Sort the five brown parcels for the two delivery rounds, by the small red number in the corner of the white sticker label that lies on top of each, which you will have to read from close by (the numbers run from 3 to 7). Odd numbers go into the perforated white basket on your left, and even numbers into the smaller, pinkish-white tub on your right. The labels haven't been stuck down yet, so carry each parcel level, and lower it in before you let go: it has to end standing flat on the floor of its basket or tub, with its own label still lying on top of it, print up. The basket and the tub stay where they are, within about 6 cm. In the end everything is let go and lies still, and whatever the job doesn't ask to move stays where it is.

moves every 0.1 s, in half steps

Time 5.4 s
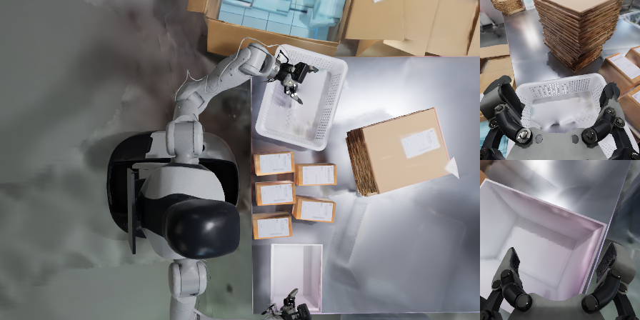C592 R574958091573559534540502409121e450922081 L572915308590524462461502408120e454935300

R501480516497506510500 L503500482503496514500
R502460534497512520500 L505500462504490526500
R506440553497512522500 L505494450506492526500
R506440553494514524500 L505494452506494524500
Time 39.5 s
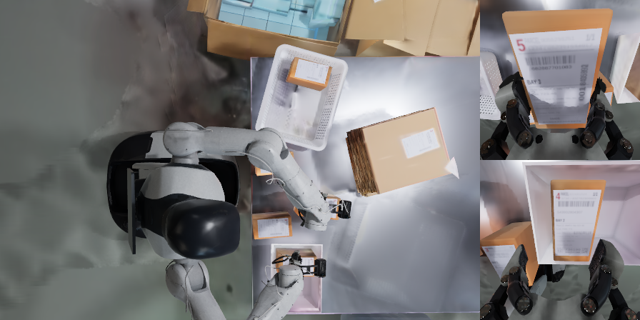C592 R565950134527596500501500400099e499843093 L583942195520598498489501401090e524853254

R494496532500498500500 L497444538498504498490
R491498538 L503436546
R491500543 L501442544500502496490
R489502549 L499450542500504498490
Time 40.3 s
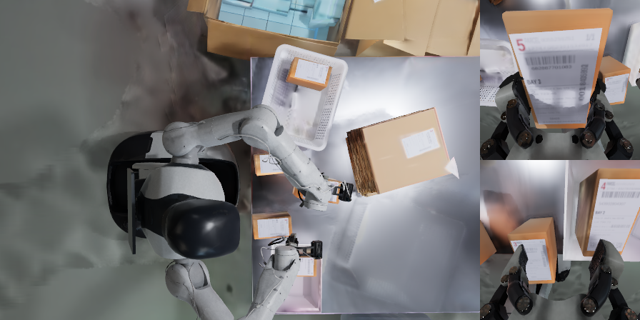C592 R561950152527596500502500400099e507843100 L580928215520598498485501401090e518841272

R486502553 L498482554500502498490
R486502553e519486543 L496486554
R486502559500498500500e522482554 L494490564498504498490
R488502565 L497490576
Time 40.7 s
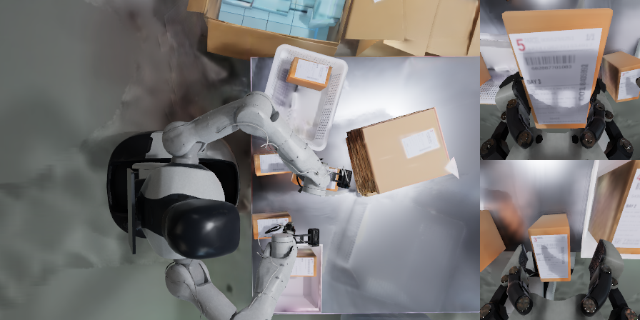C592 R558951163527596501503500400099e511842108 L579927225520598497483501401090e514839280

R493502546 L499490550
R489502547 L499490548500502498490
R488502555500498500500e512482559 L496490560
R485502569e513476573 L497490576500502498490e470508562
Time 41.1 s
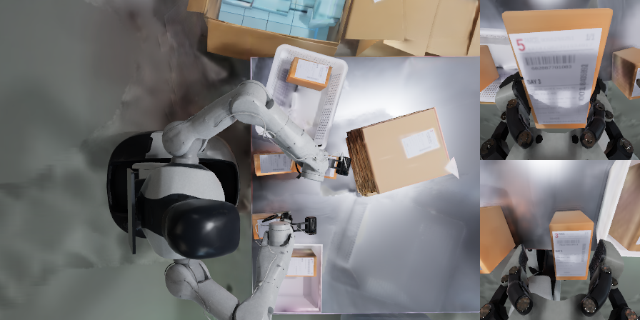C592 R555952174526597502504501400099e514841116 L577927237520598497482501402090e510838289

R495498540 L497490550e479510547
R495498544 L495492544
R488502557e506488561 L492492556498504498490
R483502571502496500500e503484576 L495490574
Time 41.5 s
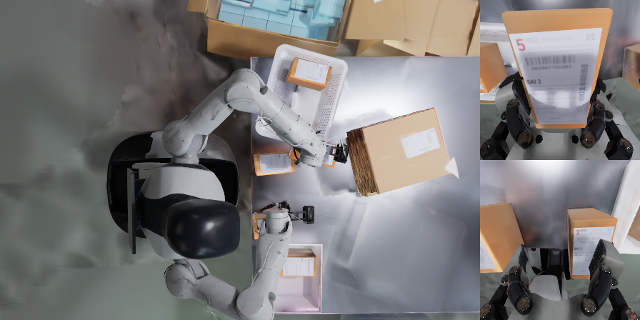C592 R552952186526597502505501400099e516839128 L576927251520598497480501402090e504840299

R495498544 L499490548
R497498542 L497492548500502498490
R492500556e496492564 L496490560500504498490
R483502571e493490578 L495492576500502500490e465520550
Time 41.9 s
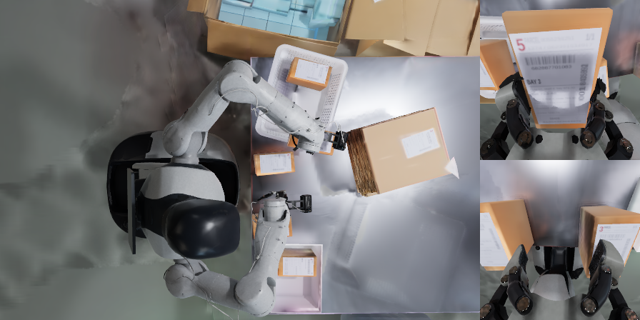C592 R550952195526597503505501400099e516838138 L574927261520598497479501402090e500840305

R495498544 L499490548e475520536
R495498546498498498500 L499494546496500498490
R490500555e490500557 L496492558498504498490
R483502571500496500500e490502565 L493494576
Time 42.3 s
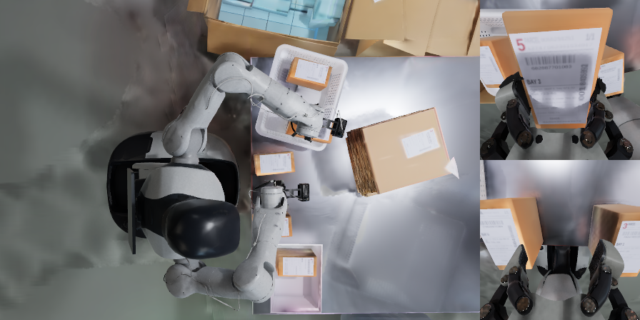C592 R548953207526596502506500400099e515838150 L572927275519598496476501403090e494844313

R493500546 L499490548
R493500548 L501492550498500496490
R486502557 L498492560498504496490
R483502571 L495496576
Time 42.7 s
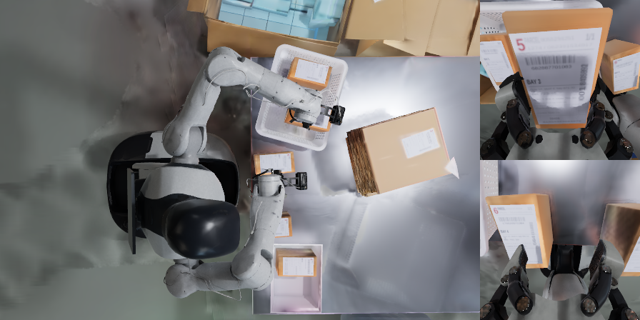C592 R545953218527596501507500400099e514840159 L571928286520598495475500403090e488847318

R489502547 L499492550
R491502541 L501492544500500498490e481520519
R491502541 L499494544e481522519
R489502545 L501498546
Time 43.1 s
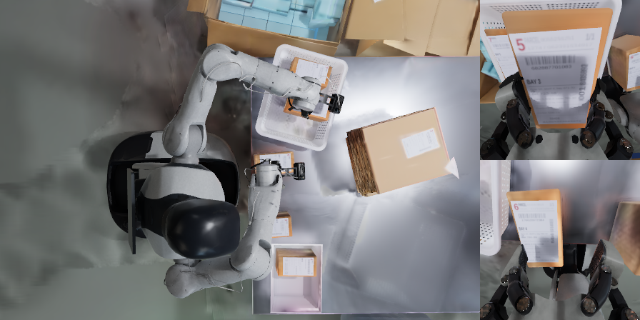C592 R543953226527596502507500400099e513842165 L570928296520598495474501403090e484851321

R494500528 L500496524
R497500522 L501496522
R495500522 L501494522
R492502524 L502494526
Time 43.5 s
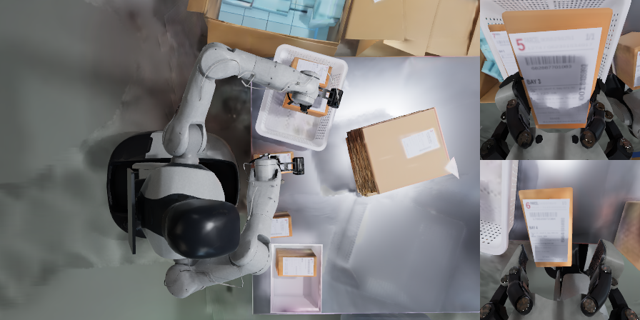C592 R543953231527596502507500400099e512844169 L569929300520598495474500403090e482852323

R495502520 L505492520
R495500516 L503492516
R495500514 L503492516
R495500514 L503492516
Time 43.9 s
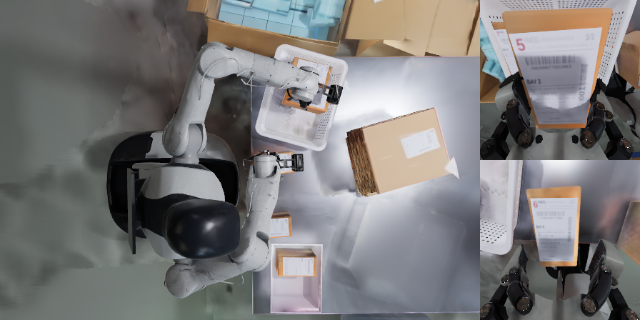C592 R542953234527596502507500400099e512845171 L569929304520598495474500403090e481853323

R495500516 L503492516
R495500512 L503492510
R496502506 L504492506
L506492502
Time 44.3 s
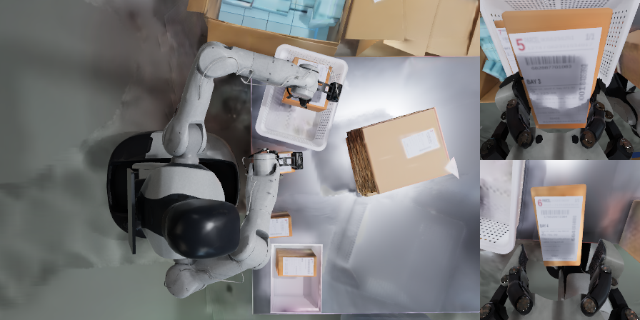C592 R542953235527596502507500400099e512846172 L568929305520598495475500403090e481853324

L506490502
L506490500
L504492500
L504492500
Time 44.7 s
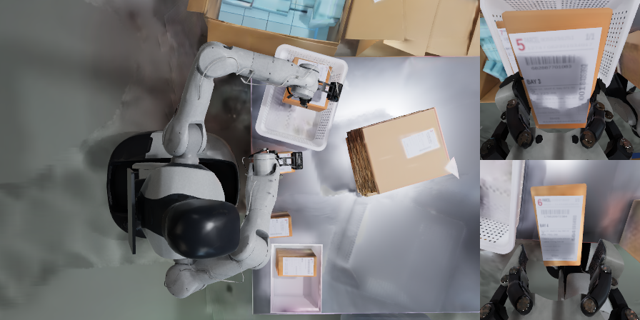C592 R541953235527596502507500400099e512846172 L569929306520598495475500403090e481853324

L504494500
L502496500
hold
hold
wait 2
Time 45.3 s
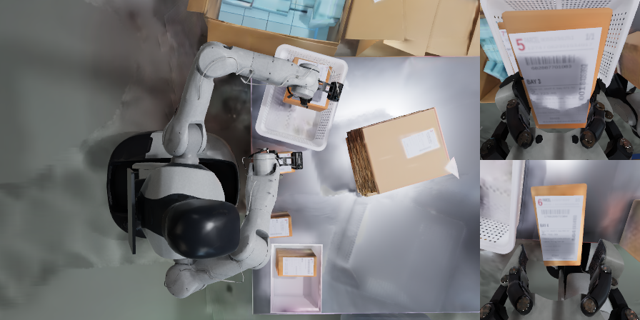C592 R541953235527596502507500400099e512846172 L569928306521598495475501403090e481853324

R500512500500496500520 L500530500500502500490
R500524498500496500520 L502560502
R500532496500496502513 L496582504
R500524496 L492560503
